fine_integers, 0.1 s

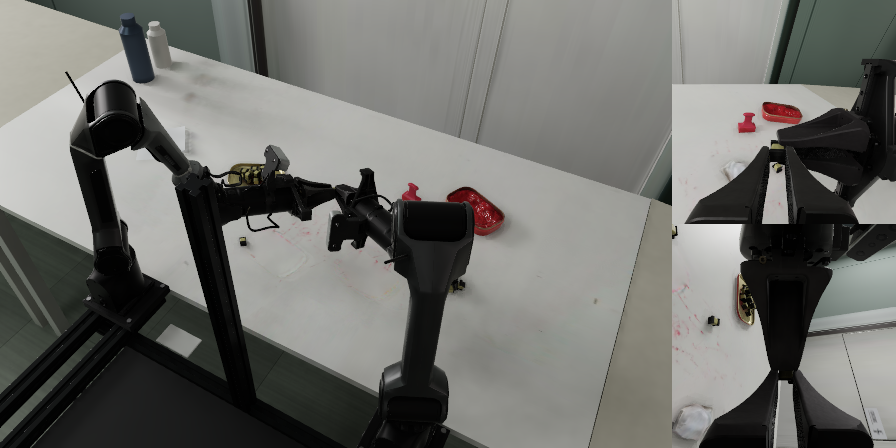R 320 -3 156, 48 86 -18, 27 5 96, 12. L 307 25 158, 75 -64 -17, -60 -76 24, 12. Camera -400 -388 925, 60 33 -72, 49 -87 0
31997,-279,15615,7999,21298,18770,1174,30736,2509,15767,19821,-4672,15208,1229

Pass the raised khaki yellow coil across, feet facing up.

31990,-273,15618,8002,21307,18759,3422,30645,2625,15853,19823,-4666,15201,584
